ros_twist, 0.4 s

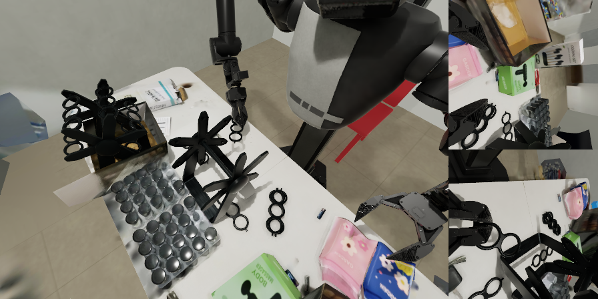R 132 -234 96, 33 65 -68, 91 -41 5, 5. L 273 337 229, 79 -21 -57, -28 -96 -3, 92. Camera 612 163 786, -39 -42 -82, -73 68 0

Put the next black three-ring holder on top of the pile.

right_twist: {linear: {x: -0.051, y: 0.145, z: 0.084}, angular: {x: 0.24, y: -0.02, z: -0.10}}
right_gripper: {position: 0.000}
left_twist: {linear: {x: 0.000, y: 0.000, z: 0.000}, angular: {x: 0.00, y: 0.00, z: 0.00}}
left_gripper: {position: 0.092}
